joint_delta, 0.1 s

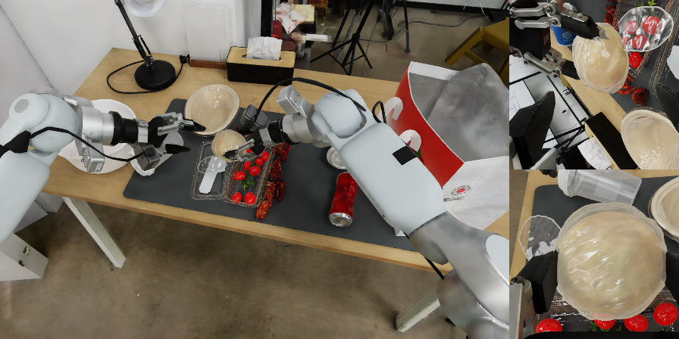R joints 15 73 -41 57 42 -27 -54, 637 145 141, 9 81 -58, 99 -11 0, 71. L joints 17 -32 -1 -90 19 -46 48, 601 210 191, 49 -70 -53, -14 53 -84, 78. Camera 136 -28 753, 58 12 -80, 20 -98 0

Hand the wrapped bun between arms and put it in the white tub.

R508514495484498506491499 L500500500500500500500499
